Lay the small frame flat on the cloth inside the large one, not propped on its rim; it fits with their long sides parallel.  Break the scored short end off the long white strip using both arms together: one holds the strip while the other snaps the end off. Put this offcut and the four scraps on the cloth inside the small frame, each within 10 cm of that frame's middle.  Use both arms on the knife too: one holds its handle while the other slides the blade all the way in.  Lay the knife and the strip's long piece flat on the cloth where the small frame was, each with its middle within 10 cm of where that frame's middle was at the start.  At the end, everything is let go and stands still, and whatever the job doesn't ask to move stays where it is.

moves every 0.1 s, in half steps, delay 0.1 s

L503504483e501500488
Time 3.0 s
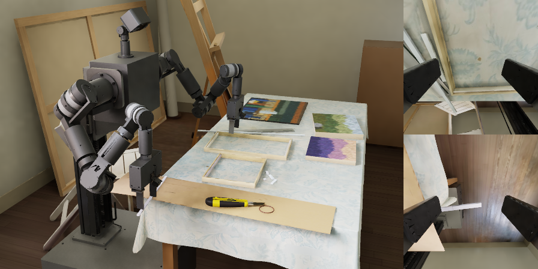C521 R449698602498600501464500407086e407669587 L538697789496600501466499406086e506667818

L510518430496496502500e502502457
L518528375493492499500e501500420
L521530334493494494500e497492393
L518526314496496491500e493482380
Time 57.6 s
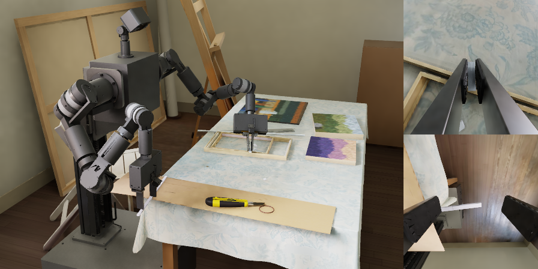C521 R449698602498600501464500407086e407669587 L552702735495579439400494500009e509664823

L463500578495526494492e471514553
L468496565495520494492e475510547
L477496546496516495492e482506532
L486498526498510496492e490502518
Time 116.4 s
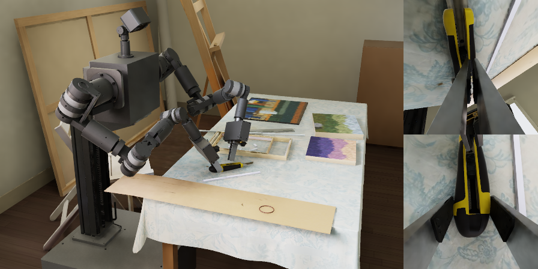C521 R515708696548585519537500407046e442662627 L529701700479587456538466414001e507658784

L498504501e519488518
L500506500e523486522
L503506501
L500504500
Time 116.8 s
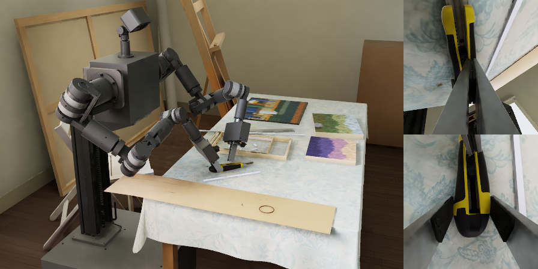C521 R515708696548585519537500407046e442662627 L529701700479587456538465414000e509657786

L498504501
L500506500503502501500e513488509
L500506500e516484510
L503504501
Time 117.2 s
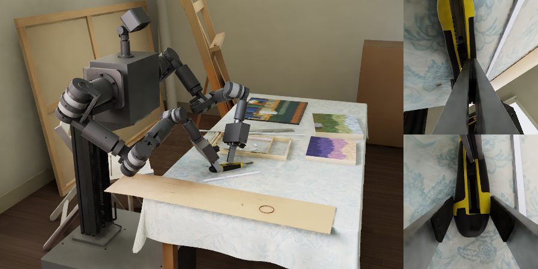C521 R515708696548585519537500407046e442662627 L528702699478587456537466414000e510656787

L500504500
L500504500
L500504500
L500504500e510492513
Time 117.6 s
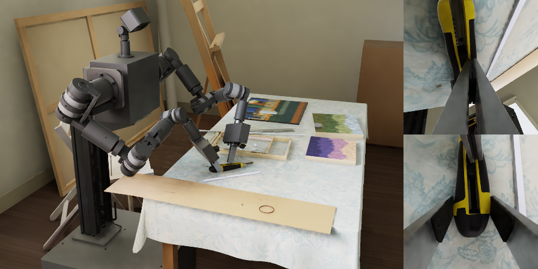C521 R515708696548585519537500407046e442662627 L528703699478587456537466414000e511655787

L501506502e513490514
L503504501
L500504500
L500500500
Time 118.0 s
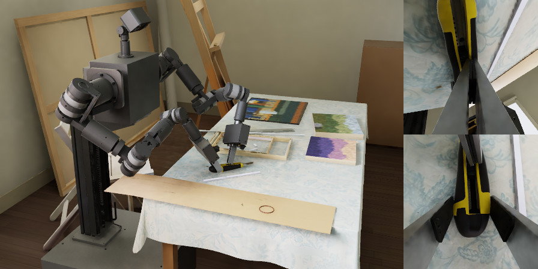C521 R515708696548585519537500407046e442662627 L528703699478587456537466414000e512654789

hold
L501500502
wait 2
L500502500
L491502495
L483502492
L481502491
L481502493e504502509
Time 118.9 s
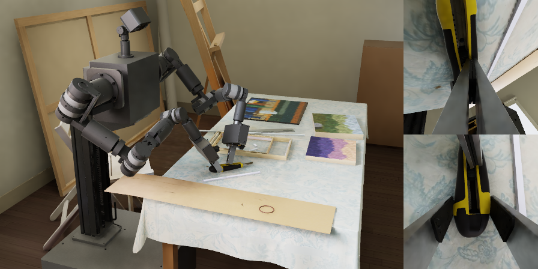C521 R515708696548585519537500407046e442662627 L527703699479588456537466414000e512655789

L488502497e508498512
L489500496
L487500495
L487502495
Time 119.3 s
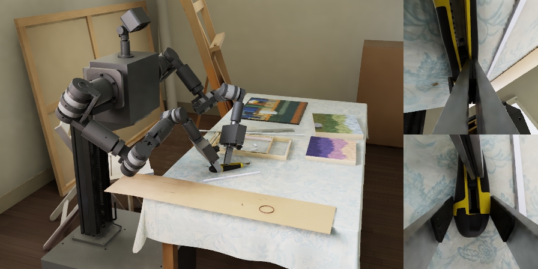C521 R515708696548585519537500407046e442662627 L524703697479587456537466414000e512655789

L489502494
L489502496
L489502496e503500507
L489500496e506498508
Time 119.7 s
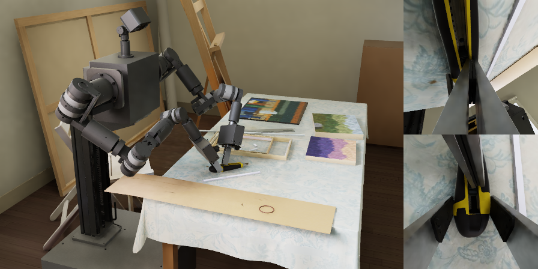C521 R515708696548585519537500407046e442662627 L522703696479587456537466414000e511655789

L490500498
L492502497
L492502497
L492502497
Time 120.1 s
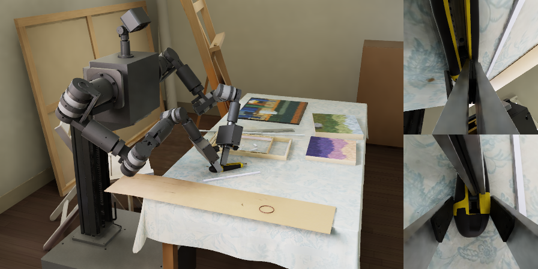C521 R515708696548585519537500407046e442662627 L520703695479587456537466414000e512655789

L493502499
L495502498
L495502498
L495500498
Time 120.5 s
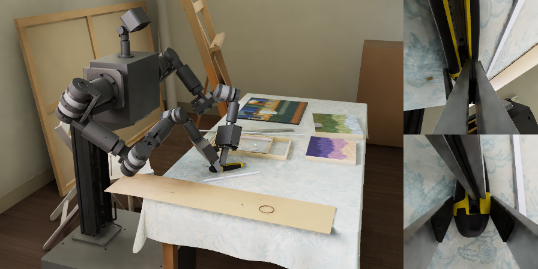C521 R515708696548585519537500407046e442662627 L520703695479587456537466414000e512655789

L493502499
L493502499
L495500498
L493502499
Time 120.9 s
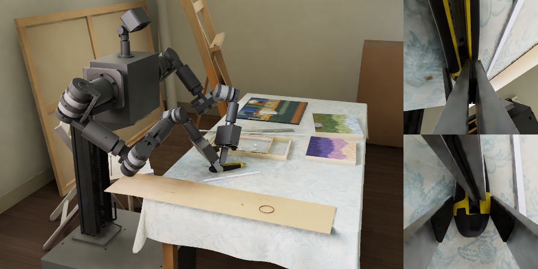C521 R515708696548585519537500407046e442662627 L519703695480588456537466414000e511655789

L490502498
L492500497
L493502499
L493502499
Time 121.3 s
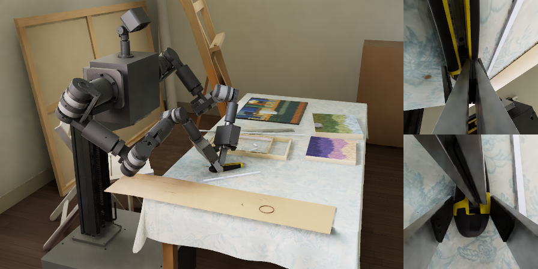C521 R515708696548585519537500407046e442662627 L518703694480588456537465414000e511656789

L493502499
L496502500
L496500500
L496500500
L500500500
hold
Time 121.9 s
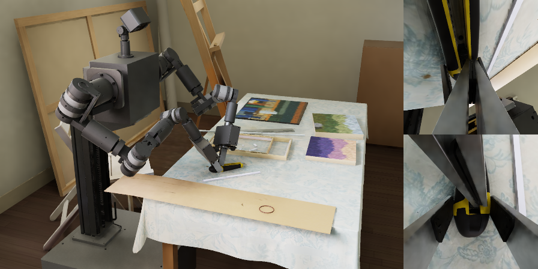C521 R515708696548585519537500407046e442662627 L518703694480588456537465414000e511656788

L498500501
L501498502
L501496502
hold
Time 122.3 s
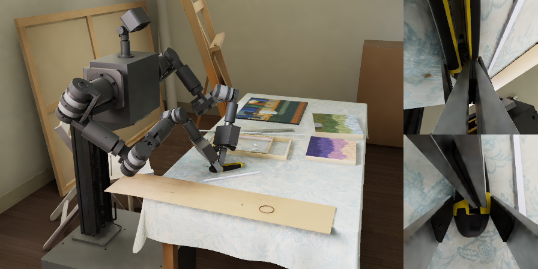C521 R515708696548585519537500407046e442662627 L518703694479587456538466414000e511655788

hold
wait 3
L505482506499500498536
L510464513499500498536
L514450526500500500516
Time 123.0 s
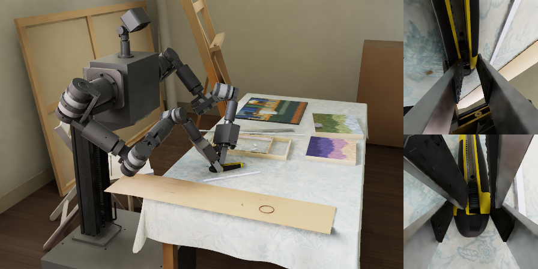C521 R515708696548585519537500407046e442662627 L518701695479587456537466414028e512654789

L513442538
L511446539
L511450534
L506474519
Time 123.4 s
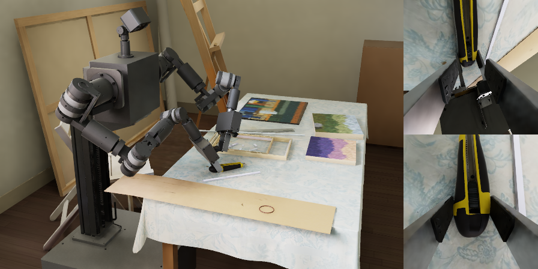C521 R515708696548585519537500407046e442662627 L520689703479587456537466414036e516651793

L502494504
hold
hold
hold
R500498500500500500520
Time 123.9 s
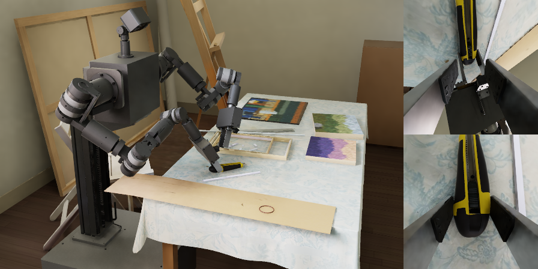C521 R515708696548585519537500407046e442662627 L521686704479587456537466414036e516650794

R500498500500500500520
R495474498500500500512
R492448497
R475432489
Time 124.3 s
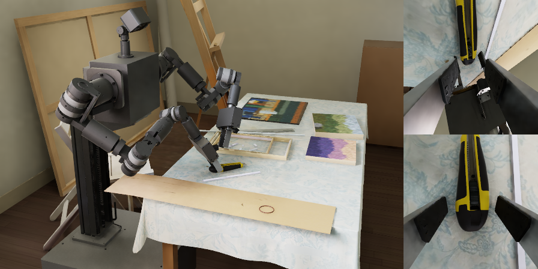C521 R514705695548586519538499407067e443661627 L521686704479587456537466414036e516650794

R459422483
R459428482
R461436483
R480466489
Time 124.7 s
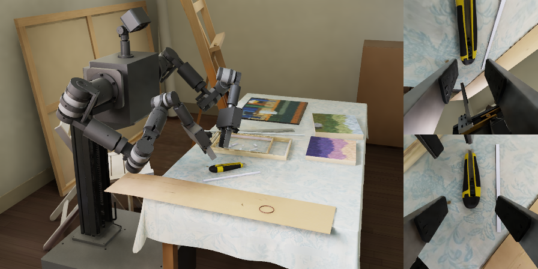C521 R506690692548586519538499407067e445658624 L521686704479587456537466414036e516650794

R497492497
hold
hold
hold
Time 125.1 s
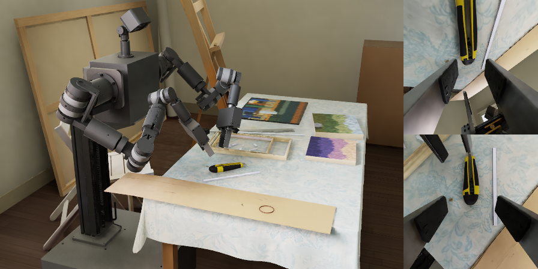C521 R504687691548585519538499407067e445657624 L521686704479587456537466414036e516650794

hold
hold
hold
hold
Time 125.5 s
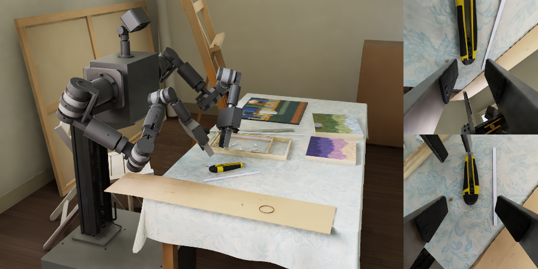C521 R504687691548585519538499407067e445657624 L521686704479587456537466414036e516650794

hold
hold
hold
hold
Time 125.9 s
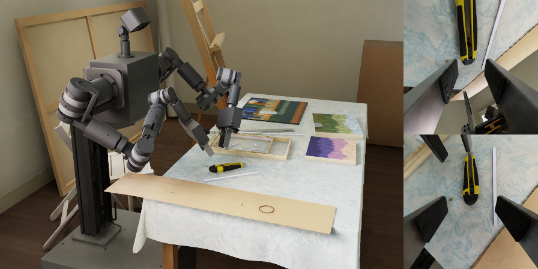C521 R504687691548585519538499407067e445657624 L521686704479587456537466414036e516650794

hold
hold
hold
hold
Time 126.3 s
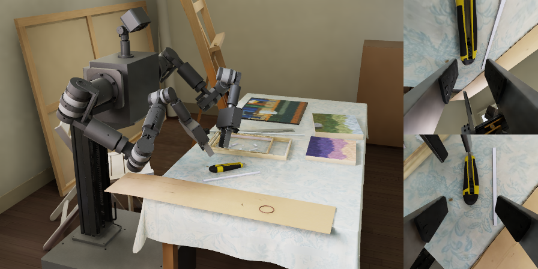C521 R504687691548585519538499407067e445657624 L521686704479587456537466414036e516650794

done
